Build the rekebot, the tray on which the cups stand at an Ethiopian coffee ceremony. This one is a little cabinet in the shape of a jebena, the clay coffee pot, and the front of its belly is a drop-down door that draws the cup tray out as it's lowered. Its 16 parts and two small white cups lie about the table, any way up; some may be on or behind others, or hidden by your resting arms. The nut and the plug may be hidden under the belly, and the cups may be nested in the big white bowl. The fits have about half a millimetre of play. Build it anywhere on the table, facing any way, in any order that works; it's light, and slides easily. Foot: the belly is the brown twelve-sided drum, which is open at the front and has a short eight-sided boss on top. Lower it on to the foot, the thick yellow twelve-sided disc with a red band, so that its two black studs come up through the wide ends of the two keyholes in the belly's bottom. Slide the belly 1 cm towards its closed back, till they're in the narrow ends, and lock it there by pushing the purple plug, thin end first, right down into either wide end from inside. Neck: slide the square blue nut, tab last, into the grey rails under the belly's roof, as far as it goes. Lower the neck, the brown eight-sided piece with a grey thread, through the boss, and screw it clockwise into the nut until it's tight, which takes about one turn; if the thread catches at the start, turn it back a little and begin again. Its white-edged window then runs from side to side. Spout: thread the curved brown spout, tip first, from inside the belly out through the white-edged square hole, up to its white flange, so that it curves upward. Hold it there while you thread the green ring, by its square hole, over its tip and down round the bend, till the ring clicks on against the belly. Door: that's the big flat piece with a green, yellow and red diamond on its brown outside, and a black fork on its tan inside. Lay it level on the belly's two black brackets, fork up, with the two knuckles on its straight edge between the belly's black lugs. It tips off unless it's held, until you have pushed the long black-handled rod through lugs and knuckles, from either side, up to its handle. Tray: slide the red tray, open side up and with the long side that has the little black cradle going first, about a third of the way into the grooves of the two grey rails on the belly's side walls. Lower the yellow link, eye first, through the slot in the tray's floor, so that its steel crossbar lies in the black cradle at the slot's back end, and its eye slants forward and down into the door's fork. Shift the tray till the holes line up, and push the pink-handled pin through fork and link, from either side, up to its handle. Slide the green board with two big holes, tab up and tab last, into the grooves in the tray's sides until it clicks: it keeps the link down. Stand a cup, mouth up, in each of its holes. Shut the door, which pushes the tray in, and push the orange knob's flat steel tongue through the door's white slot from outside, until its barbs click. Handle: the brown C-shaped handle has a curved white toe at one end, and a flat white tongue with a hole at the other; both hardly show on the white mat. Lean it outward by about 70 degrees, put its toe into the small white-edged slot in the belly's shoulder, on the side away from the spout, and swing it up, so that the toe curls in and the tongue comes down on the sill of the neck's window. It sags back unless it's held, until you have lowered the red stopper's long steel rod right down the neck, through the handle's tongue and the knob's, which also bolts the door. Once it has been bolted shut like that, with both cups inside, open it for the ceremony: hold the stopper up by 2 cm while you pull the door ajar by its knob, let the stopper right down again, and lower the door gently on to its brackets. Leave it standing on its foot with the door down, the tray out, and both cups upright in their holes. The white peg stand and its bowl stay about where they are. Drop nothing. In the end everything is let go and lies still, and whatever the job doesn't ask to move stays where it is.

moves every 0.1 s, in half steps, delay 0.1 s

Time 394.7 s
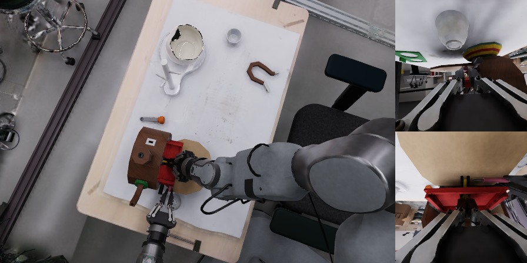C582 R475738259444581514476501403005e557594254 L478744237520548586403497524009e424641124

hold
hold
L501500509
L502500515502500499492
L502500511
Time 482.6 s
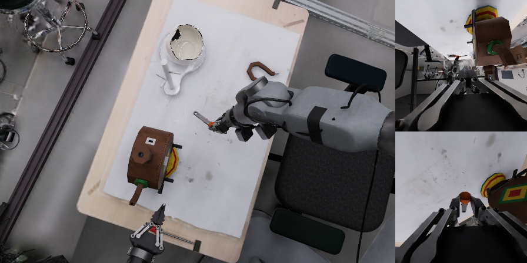C582 R512735288459591497435468431026e597602257 L478706228534546582408500538000e424621095

hold
hold
R495496489502496499490e503498498
R492492460508486498490e512496493
R482482424515472498490e523494488
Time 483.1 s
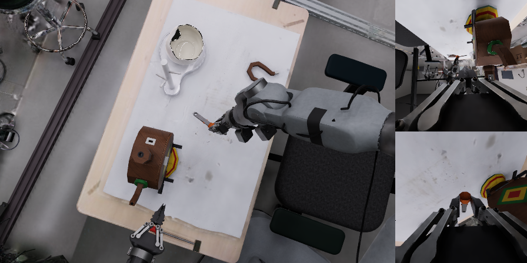C582 R512735286460592498437470428026e598602257 L478706228534546582408500538000e424621095

R473470395521462499490e532494483
R465456381527456502490e535492481
R463446382532456506490e537494480
R465444393531458509490e533498482
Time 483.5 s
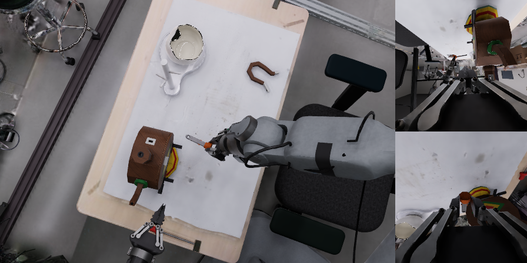C582 R507729268461592504458486410026e604601254 L478706228534546582408500538000e424621095

R471450410524466509490e527500486
R481466441516480507490e518500491
R492484475507492503490e507500496
R498496492
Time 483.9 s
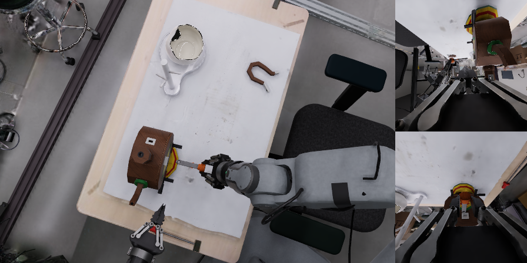C582 R502721253455589510477500403026e609600251 L478706228534546582408500538000e424621095

hold
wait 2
R497498502
R492500502
R490500503
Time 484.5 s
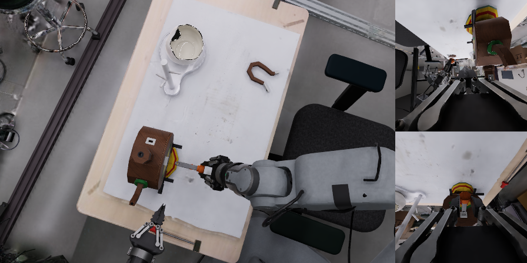C582 R502720253455589510477500403026e608600251 L478706228534546582408500538000e424621095

R491500505
R490500506
R490500506
R490500506
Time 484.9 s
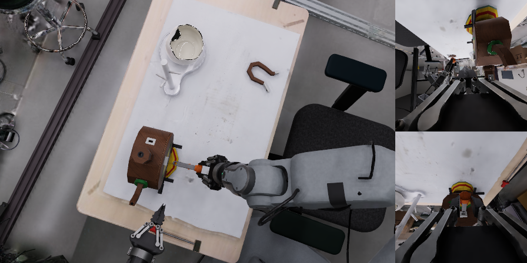C582 R500720253455589510477500403026e606600252 L478706228534546582408500538000e424621095

R491498505
R495498503
hold
hold
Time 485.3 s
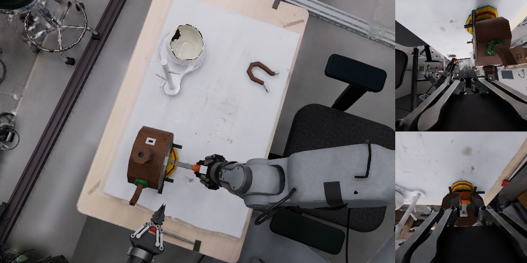C582 R499720253455589510477500403026e605600253 L478706228534546582408500538000e424621095

hold
R497500502
R492500502501502502490
R491500501
R491502501501502502490
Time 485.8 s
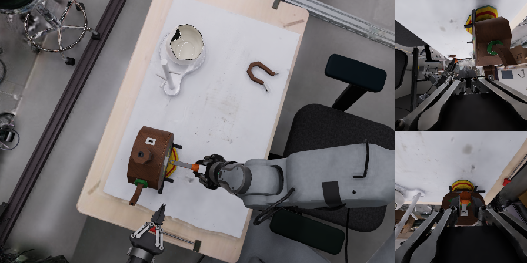C582 R498720254454588511477500403026e604600253 L478706228534546582408500538000e424621095

R493502500
hold
hold
hold
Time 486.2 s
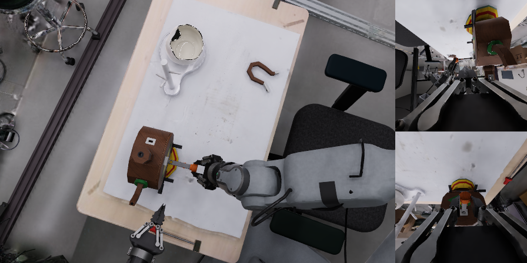C582 R496720254454588512476500403026e603600254 L478706228534546582408500538000e424621096

hold
L491496508499500503500
R498500501 L484492517
L477486523501502502500
L475484525
R498500501 L477486521
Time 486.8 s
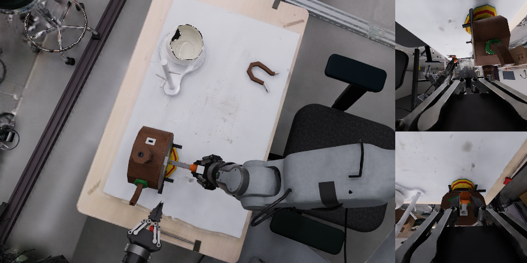C582 R496720254454588512476500403026e603600254 L476705230535548581408500539000e424620097

L479484520
R498500501 L480484521
R498500501 L475484525501502502500
R497500502 L475484525
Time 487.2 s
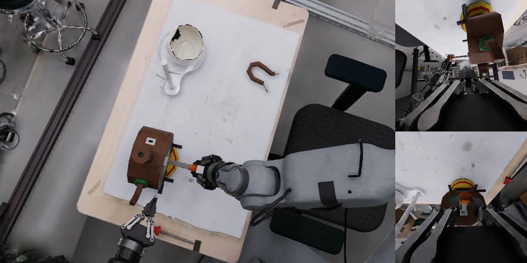C582 R496720254454588512476500403026e602600254 L472703234535548581408500540000e424620099

L476484522
L478488518
R498500501 L476490519501502502500
R497500499 L471490522
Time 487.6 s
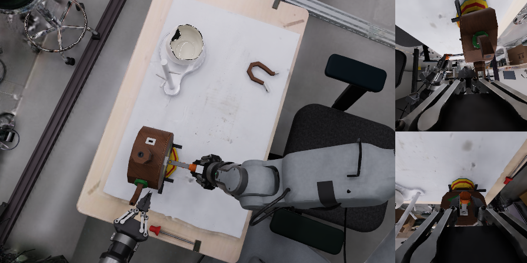C582 R496720254454588512476500403026e602600254 L469702237536548580409500541000e424619101

R496500500 L470490523
L478492518
L480496517
R497500502 L475498517501502502500
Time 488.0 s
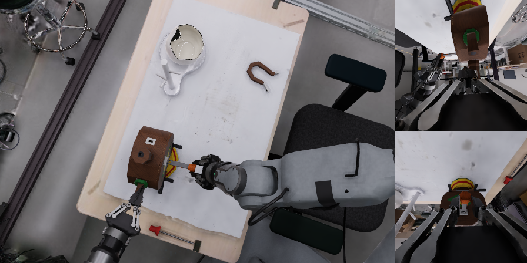C582 R495720254454588512476500403026e601600254 L464700241536548580409499541000e424619103

R497500502 L472500519
R497500502 L470498520
L477498516502502499500
R497500502 L477496516
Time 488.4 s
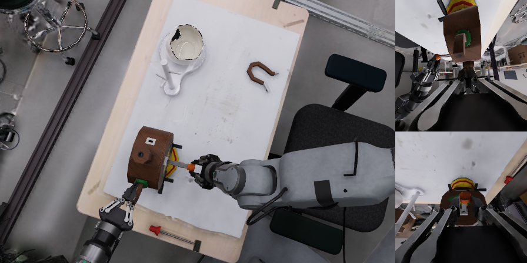C582 R495720254454588512476500403026e600599254 L459701244538548579410499543000e424619106

R494500501 L472498519
R494500501 L472498519503502501500
R494500501 L471500518
R496500500 L474500516
